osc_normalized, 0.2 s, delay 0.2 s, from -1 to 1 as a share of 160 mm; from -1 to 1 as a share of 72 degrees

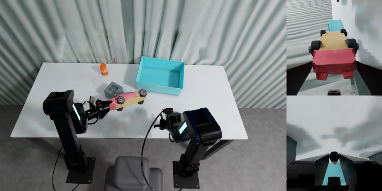R 283 -160 63, 61 28 -74, -20 96 20, 21. L 332 161 143, 59 -79 -15, 4 21 -98, 91. Camera -142 -32 1003, 54 0 -84, 4 -100 2

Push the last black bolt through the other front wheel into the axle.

[0.101, 0.041, 0.234, 0.224, 0.139, -0.195, 1.00, 0.000, 0.000, 0.000, 0.000, 0.000, 0.000, -0.09]
